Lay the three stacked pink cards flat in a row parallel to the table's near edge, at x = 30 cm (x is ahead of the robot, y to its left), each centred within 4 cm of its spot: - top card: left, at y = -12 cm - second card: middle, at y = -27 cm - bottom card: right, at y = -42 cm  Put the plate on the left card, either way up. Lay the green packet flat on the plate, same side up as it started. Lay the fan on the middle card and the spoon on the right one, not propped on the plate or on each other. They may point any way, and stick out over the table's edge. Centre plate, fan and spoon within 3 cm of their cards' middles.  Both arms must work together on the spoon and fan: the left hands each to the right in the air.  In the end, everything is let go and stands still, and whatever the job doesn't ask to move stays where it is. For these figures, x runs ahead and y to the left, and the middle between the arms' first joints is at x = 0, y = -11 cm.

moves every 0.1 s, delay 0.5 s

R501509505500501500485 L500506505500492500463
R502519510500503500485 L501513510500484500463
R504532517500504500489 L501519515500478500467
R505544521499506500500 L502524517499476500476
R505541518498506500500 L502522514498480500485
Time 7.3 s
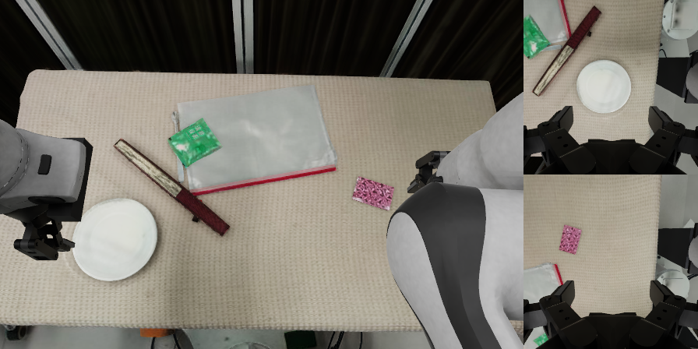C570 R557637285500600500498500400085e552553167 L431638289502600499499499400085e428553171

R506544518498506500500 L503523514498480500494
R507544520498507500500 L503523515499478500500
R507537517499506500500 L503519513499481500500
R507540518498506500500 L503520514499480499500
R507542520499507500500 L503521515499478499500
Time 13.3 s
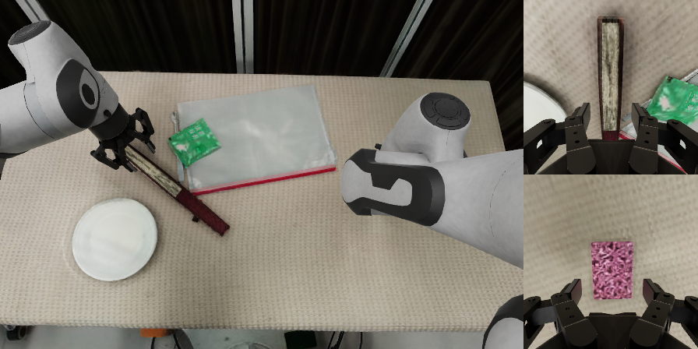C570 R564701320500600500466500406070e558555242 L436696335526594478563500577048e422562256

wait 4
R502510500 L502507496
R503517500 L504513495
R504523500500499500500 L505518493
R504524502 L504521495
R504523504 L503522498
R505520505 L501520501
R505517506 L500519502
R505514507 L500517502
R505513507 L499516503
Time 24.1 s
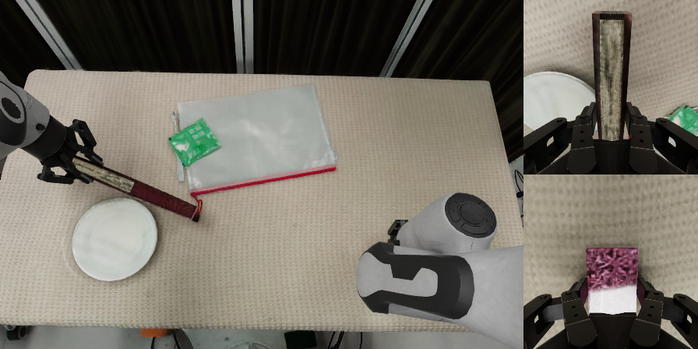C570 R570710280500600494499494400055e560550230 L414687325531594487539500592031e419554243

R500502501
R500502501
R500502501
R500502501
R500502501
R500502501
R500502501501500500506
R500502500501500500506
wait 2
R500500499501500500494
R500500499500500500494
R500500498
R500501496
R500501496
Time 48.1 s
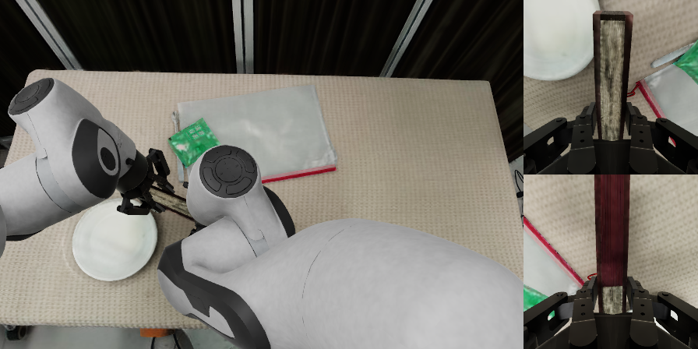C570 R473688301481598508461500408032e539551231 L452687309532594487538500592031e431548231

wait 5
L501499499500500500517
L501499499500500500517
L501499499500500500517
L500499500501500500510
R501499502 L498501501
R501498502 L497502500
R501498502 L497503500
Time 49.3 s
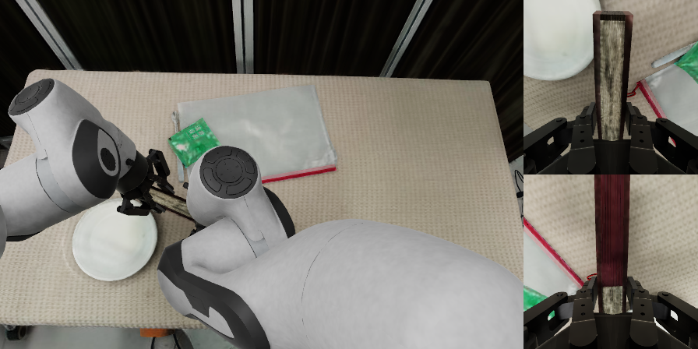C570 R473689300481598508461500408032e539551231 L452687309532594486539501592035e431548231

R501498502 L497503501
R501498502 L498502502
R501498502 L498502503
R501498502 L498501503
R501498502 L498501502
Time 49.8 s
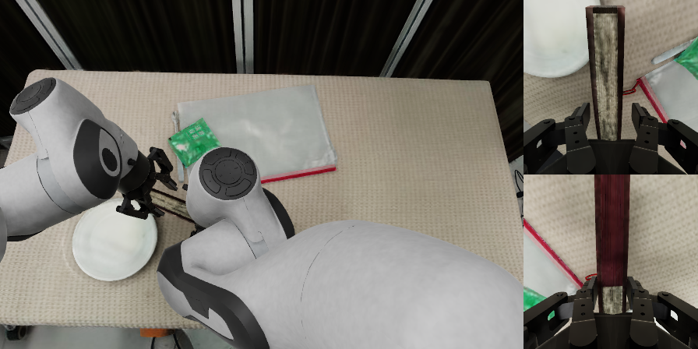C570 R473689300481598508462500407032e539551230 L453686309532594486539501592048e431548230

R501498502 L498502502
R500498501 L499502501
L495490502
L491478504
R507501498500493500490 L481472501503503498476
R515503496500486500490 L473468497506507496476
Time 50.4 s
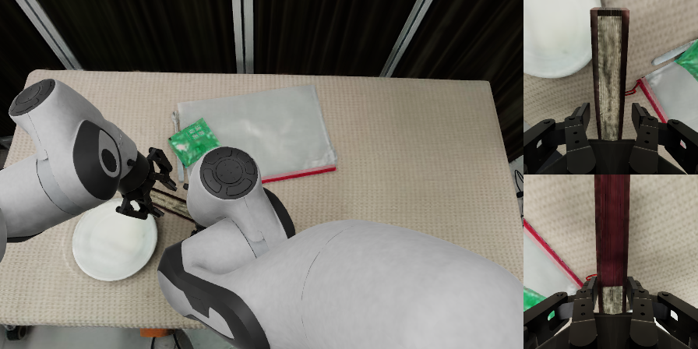C570 R473689300481598508462500408032e539551230 L453686309532594487538500592048e431548230

R524505494499479499490 L464476489510511493480
R531507492500475499490 L460486482513514490489
R534507490500473499490 L459495476515515489500
R534507488500472499490 L460499474516516488500
R533506487500472499490 L461500475517516489500
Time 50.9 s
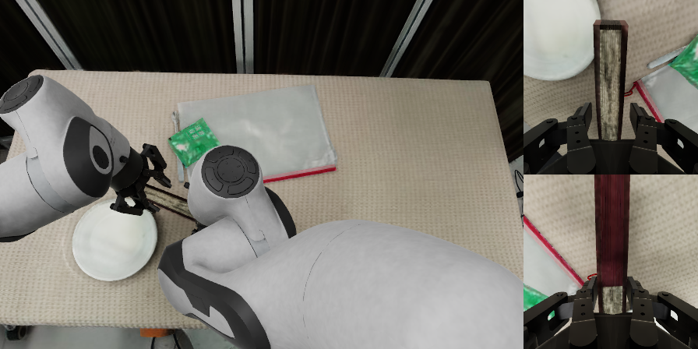C570 R474688301480598508464500407032e539551230 L450683310532594489538498592040e430547227

R532506487500472499490 L462499477517517489500
R532505487501472499490 L463500478517517488500
R532506488501472499490 L465500480517517488500
R533506487500472499490 L466503482518517487500
R533506487500472499490 L467507484518517487500
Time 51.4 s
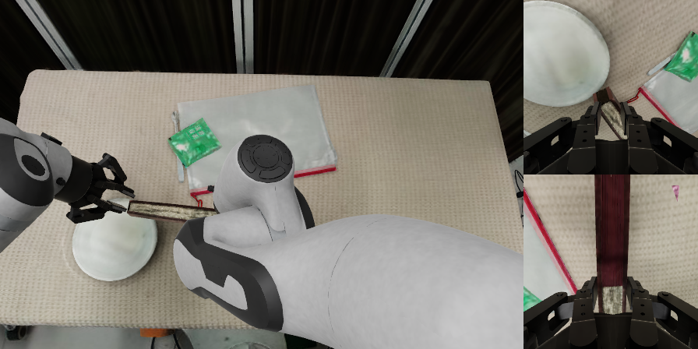C570 R483690300478598501493499400032e542551230 L433680306542591500550476583024e428546219

R533506487500472500490 L467512485517517487500
R533506488500472500490 L467517488517517487500
R533506488500472500490 L467520491517518487500
R533506488500472499490 L466524494517518487500
R534506488500472499490 L466528495516518486500
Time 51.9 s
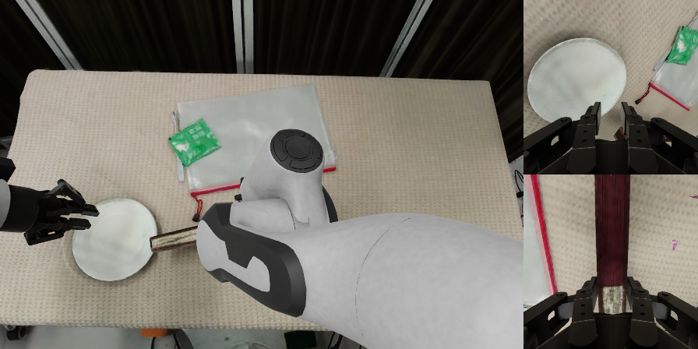C570 R494692298480598494526500404032e544550229 L417682298554583511560452564024e423546218

R536507489500471498490 L466531496516518486500
R537507489500471498490 L466534496517517486500
R538507489500471498490 L466536496517517486500
R538507489500471498490 L476528499512513489500
R538507489500471498490 L486518502507509492500
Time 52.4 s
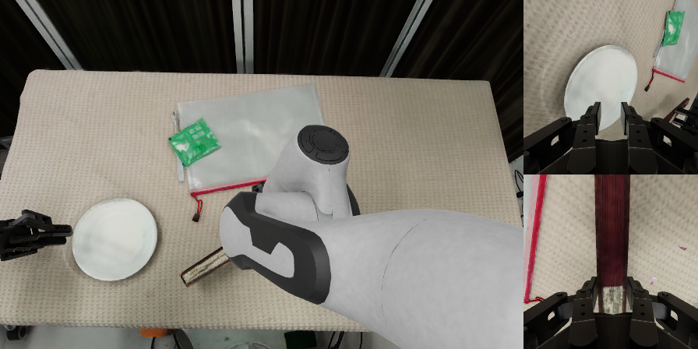C570 R504694296481598488556501417032e546549228 L404687291567572517562432539024e414549227

R537507488500471498490 L495508505503506494500
R537507488500471498490 L500500506502504496500
R536507488500471498490 L501496506501503497500
R536507488500471498490 L502495505501502497500
R528505489500479498490 L502497503500502498500
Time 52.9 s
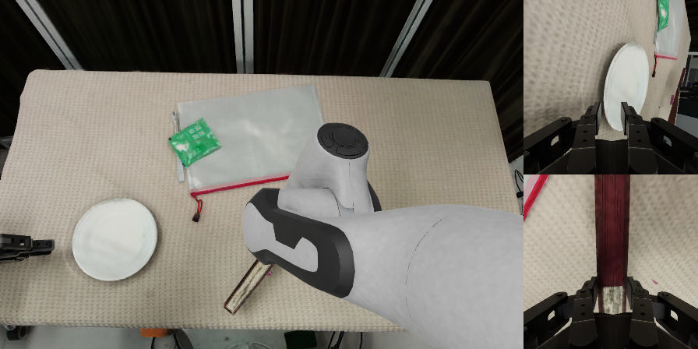C570 R515696294486598483581501441032e548549228 L392698287578560517558420514024e400559243

R525507490499481498490
R522509491499482498490 L501502500
R519510491499483499490 L501502499
R515513492499488499490 L501502498
R511515493499492499490
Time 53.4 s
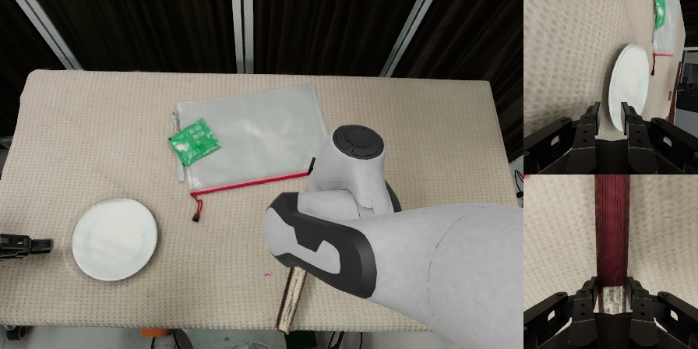C570 R526698292493598481595501470032e550549228 L392699289581557516556418511024e397562246

R508516495500495499490
R506518496500496500490
R506519497500497500490
R506519497
R505517498
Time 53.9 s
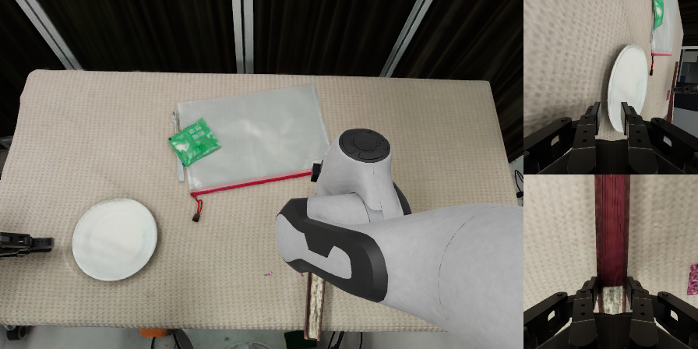C570 R531700290497598480599500486032e551549229 L392699289582556516555417510024e397563247

R504514498
R503511499
R503509499
R503508500
R503508500
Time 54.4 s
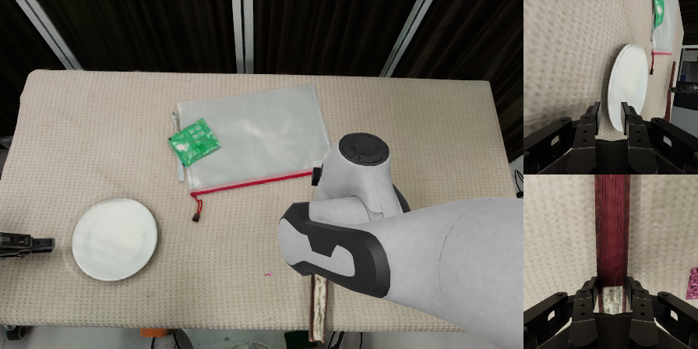C570 R532703289497598479599500488032e552550231 L392699289582556515555417510024e397563247

R502507499
R501506498
R501503498
hold
hold
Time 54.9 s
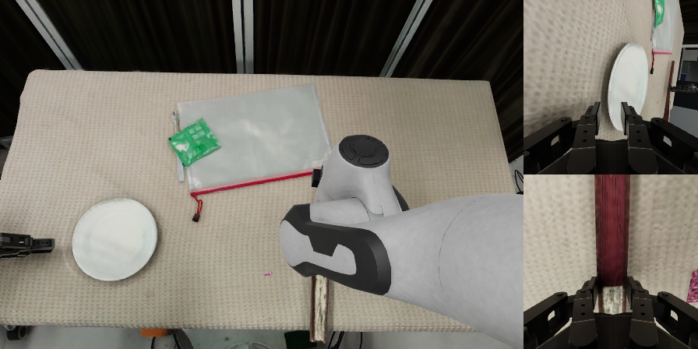C570 R533704289498598479599500489032e553551233 L392699289582556515555417510024e397563247

hold
hold
hold
hold
hold
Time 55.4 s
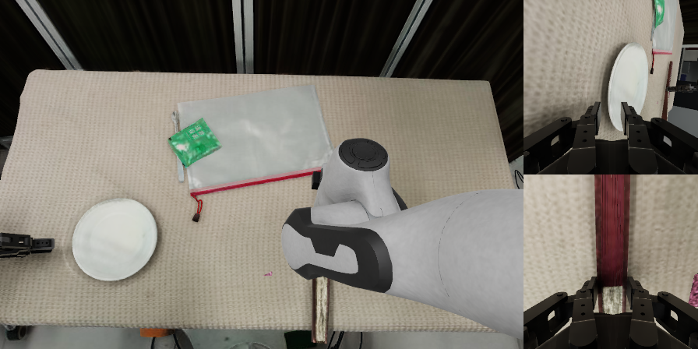C570 R533706289498598479600500490032e553551235 L392699289581556515555417510024e397563247

hold
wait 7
R499502500 L506506501
R499503500 L513512502
R499504500 L518517504
R499504500 L522520506
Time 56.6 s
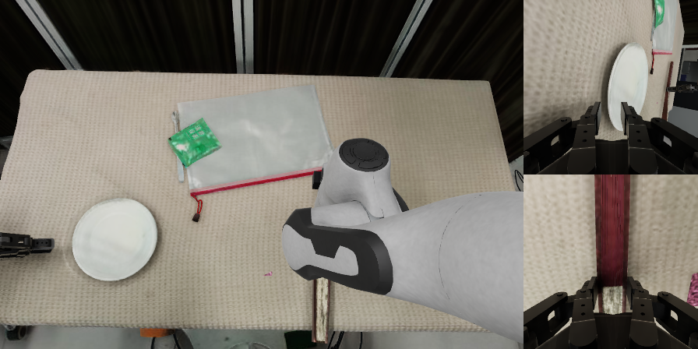C570 R534706289498598479599500490032e553551234 L392699289581556515555417510024e397563247

R499504500500500500517 L521519509
R499504501500500500517 L519517509
R498504501500500500517 L515515509503499499500
R498504501500500501510 L512513508503499499500
R498490501 L509511508504499499500
R498478501 L508510508504499499500
R498476501 L506509508504499499500
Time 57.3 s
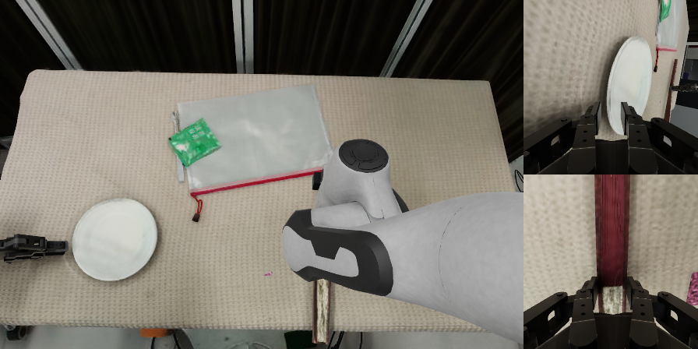C570 R534706289498598479599499490036e553551234 L398703288581557512556418512024e398563248

R498469499 L504508507503499500500
R498467498 L502508507503499500500
R498467496 L502508507503499500500
R499470496 L502507507504498499500
R498474495 L502507507504498499500
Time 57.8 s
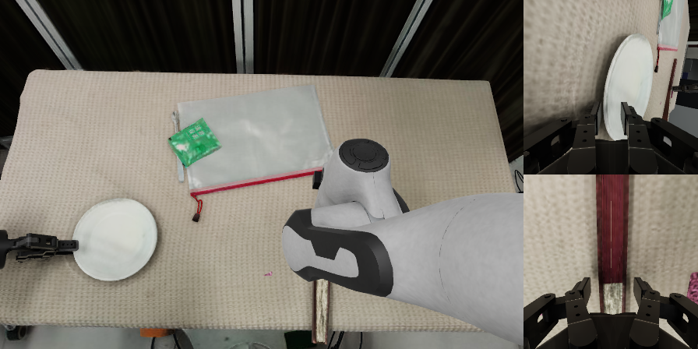C570 R534705289498598480599499489050e553551233 L402705289582557512555418512024e399564250

R498478495 L501507505503499499500
R497481494 L500506503
R496483494 L499504502
R495483494 L499503502
R495483494 L499502502
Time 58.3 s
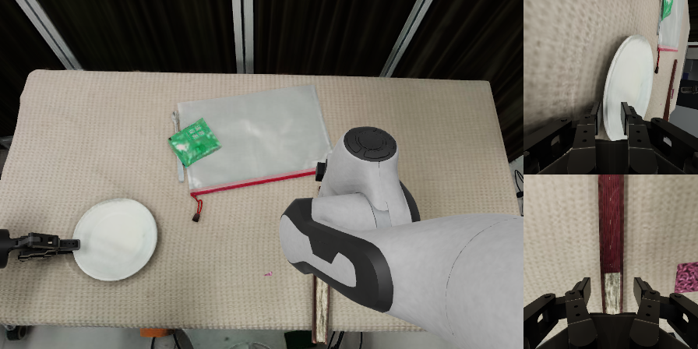C570 R534696290499598481599499489050e550548224 L403705289581557513555418511024e399564250

R495486495 L499502502
R494488495 L499502502
R494491495 L499502502
R493493495498499502500 L499502502
R493493494498499502500 L499502502
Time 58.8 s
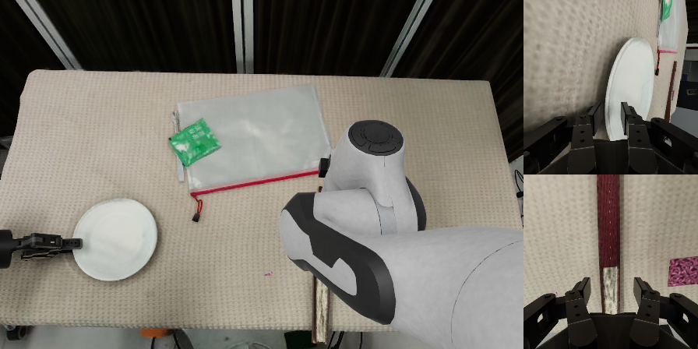C570 R535691290499598481599498489050e549547219 L403706290582556515555417510024e399564251

R493494494498499502500 L499502502
R495494496 L499502502
R497495498 L499502502
R499497500 L499502502
L499502502
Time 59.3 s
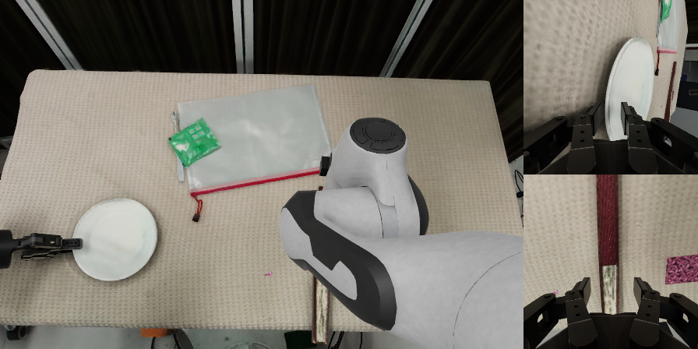C570 R535690290499598481599498489050e548546217 L403706290582556515555417510024e398565251

L499502502
L499502502
L499502502
L499502502
L499502502500500500476
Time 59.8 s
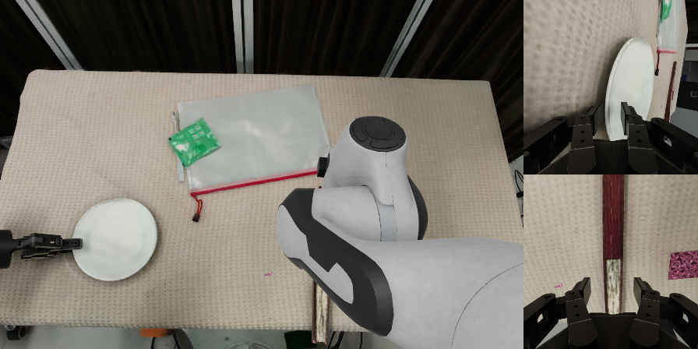C570 R533688289498598480599500490050e548546215 L403706290582556515555417510024e398565251

L499502502500500500476
L499501502500500500480
L498499501500500500489
L498498500500500500493
L498498500500500500493
L498498500500500500493
L498498500
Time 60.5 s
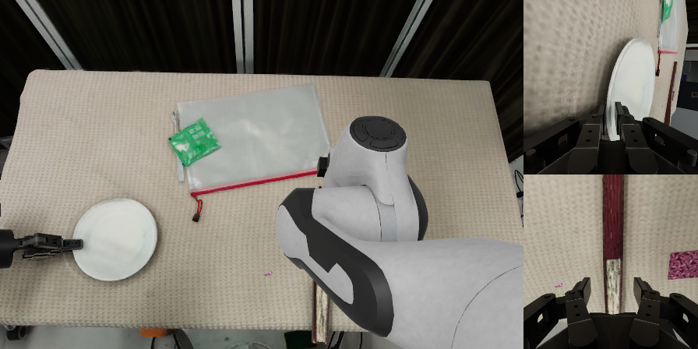C570 R533688289498598480599500490050e548546215 L403707290582556515555417510009e398565251

L498498500
L498498500
L498499500
hold
hold
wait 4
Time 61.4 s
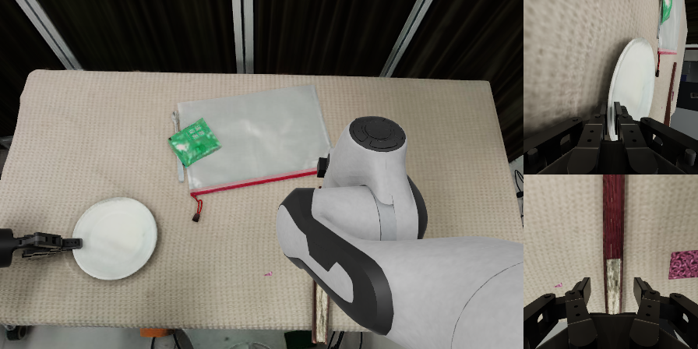C570 R533688289498598479599500490050e548546216 L403707291582556515555417510008e398565251

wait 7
R494499511501499504487 L500488498
R488499522502498507487 L500476498500501500493
R482498534503497512491 L505468498500502499493
R477499541504496515500 L511464497
R475500544504495516500 L516465496500501499494
R473501545504495517500 L532470494500501498494
R472502546504495517500 L546476492500501496494
R471502546504495517500 L557481491499502496494
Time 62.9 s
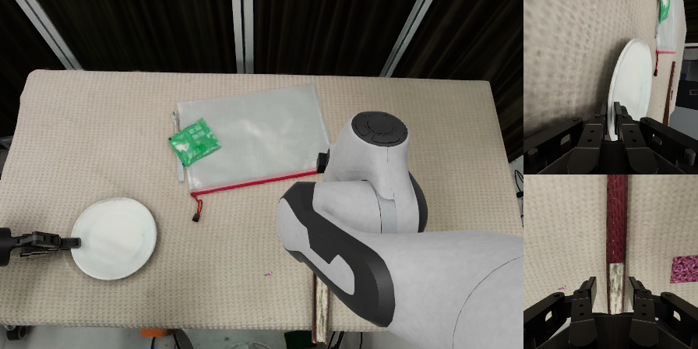C570 R532687292495598480599503490037e548546217 L403705291582555514554417509007e398564250

R478502534503496513500 L548485494500501497494
R476504531504496513500 L549488497500499498494
R472504530504496514500 L549490498501498498494
R467504532505496515500 L555491497
R472503526504497512500 L545491498
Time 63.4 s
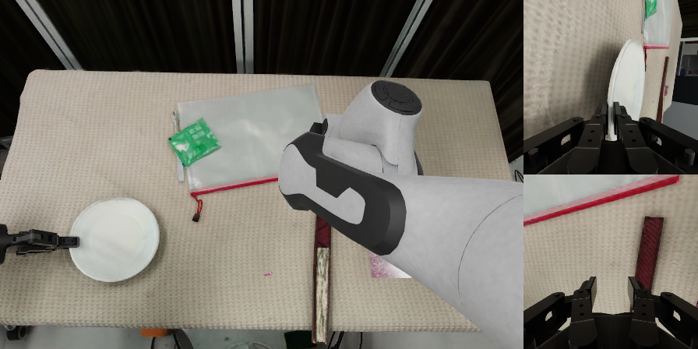C570 R524686307478596485597522496037e551549227 L407698289583555511555417507006e402559245

R475503521503501511500 L547492497501499499494
R478503516503506511500 L548492496502499499494
R479502514503509512500 L553492496502499498494
R483501509502507509500 L544492496
R483501508502507509500 L545493495503500499494
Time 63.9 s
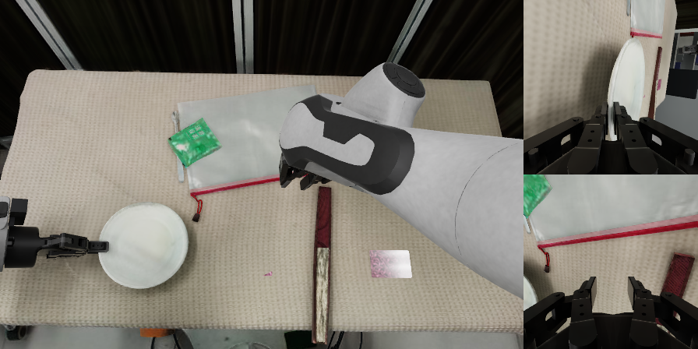C570 R516687319463592488593537500037e554552237 L423697287585552508552415507006e407557244

R481500509503509510500 L546493494503500499494
R479501511503510511500 L552493494503500499494
R483501508503507508500 L543494494503499499494
R483502507502507508500 L544494493503500500494
R482502508503509509500 L545494493503500500494
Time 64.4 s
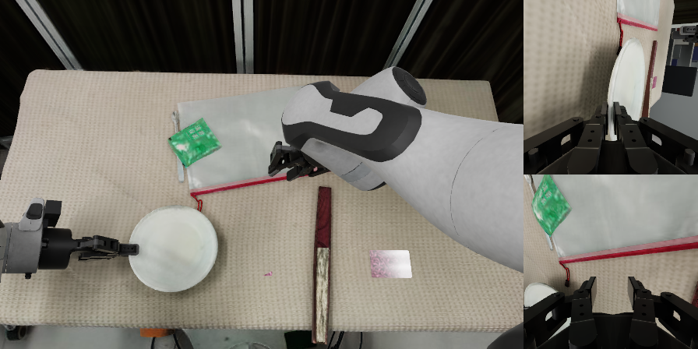C570 R510689324451587494587549493037e556555243 L437697286586551506550414507006e412555243

R479502509503511510500 L550494492503500499494
R483502507503508508500 L541494493503500499494
R482503506502508509500 L542496491
R480504507503510510500 L543497492503500500494
R479504508503511510500 L543497492
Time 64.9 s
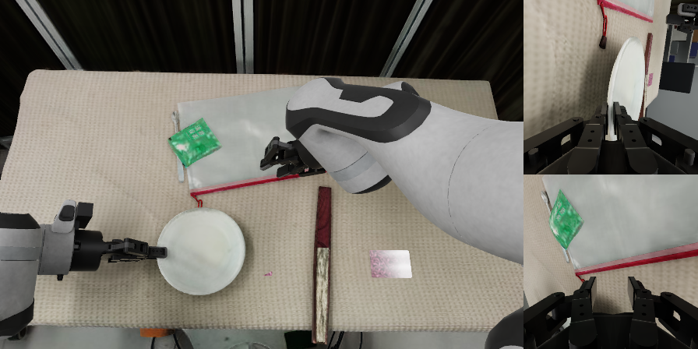C570 R506689327441581501579558483037e558557245 L452697284587549504549413506006e417554244

R475506508503513512500 L538503491
R472507509503515514500 L530510492502500500494
R469509510503517515500 L519517493
R469510511503517516500 L511523495
R477509508503512511500 L507520498
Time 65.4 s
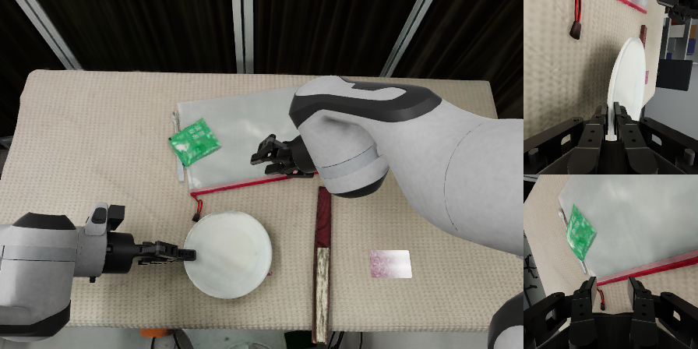C570 R500690330432573512569568474037e560559248 L467697283588547503547412504006e422554245

R479508508502511510500 L506514500
R480506509502511510500 L505508502
R479503508503511510500 L505503502
R482502505503507507500 L505501502
R484502503503505506500 L505500501502498500494
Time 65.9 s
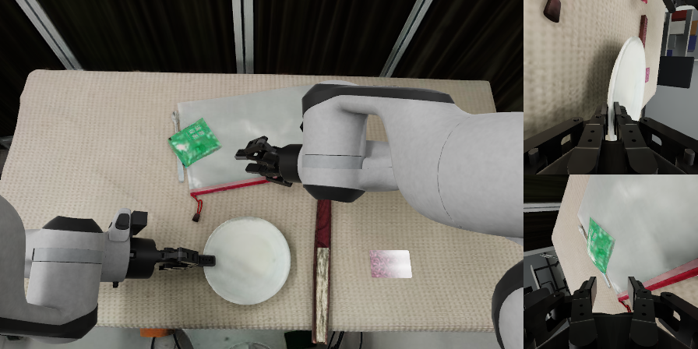C570 R491692332424559529548580463037e563564254 L475700280588547502547412503006e425556248

R484500503502505506500 L504500499
R484500503502505506500 L504500497
R484501502502505506500 L502500496
R483502502503505505500 L501500497
R483502502503505505500
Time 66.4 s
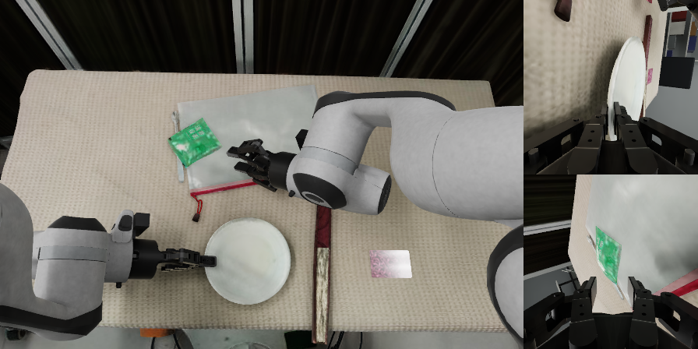C570 R486695335423550540533585458037e566569259 L475703281588547503547412503006e424558252

R486502500502503503500
R489502500
R492501499
R493500500
R493500499
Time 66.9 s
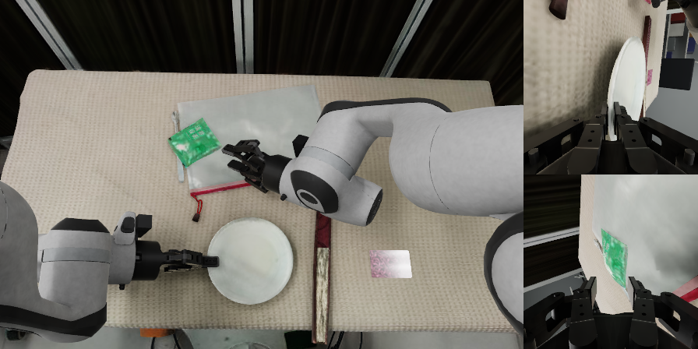C570 R483696337423543547523587457037e567571262 L476703280588547504547412502006e425558252

R493500499
R493500498
R495500498
R498500499
hold
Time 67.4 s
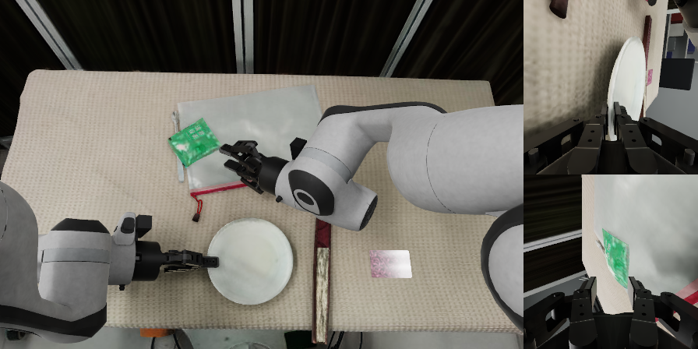C570 R482696337423541549520588457037e567573263 L476703280588547504547412502006e425558252

R502499501
R502499501
hold
hold
hold
